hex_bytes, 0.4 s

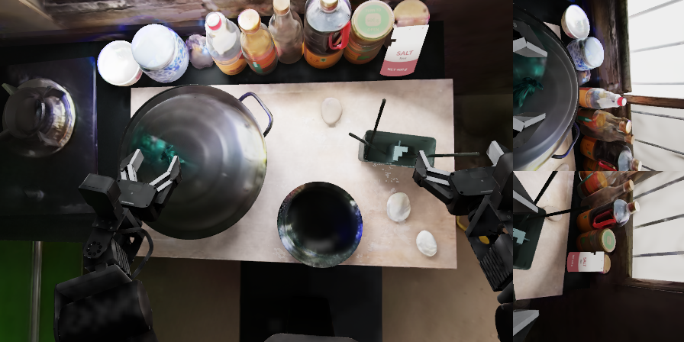R 244 622 73, -11 60 79, 99 2 12, 107. L -285 637 58, 15 54 83, 98 0 -18, 71. Camera 871, -14 99 5, 99 14 0

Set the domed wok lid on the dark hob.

80080080080080080000078580388E8017F97FC578
